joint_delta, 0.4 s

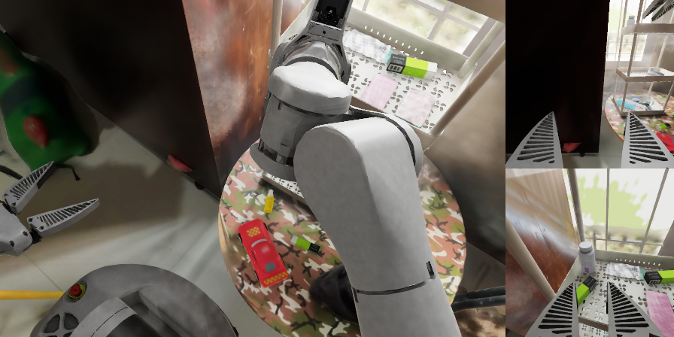R joints 35 -40 -66 -94 119 -45 -50, 742 -23 561, 75 32 -57, 33 -94 -8, 52. L joints 128 -2 -9 -163 -6 16 -7, 341 255 349, 93 -2 -36, -2 -100 1, 119. Camera 329 -198 1019, 34 25 -90, 59 -81 0

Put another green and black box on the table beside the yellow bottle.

R525507456516501528517499
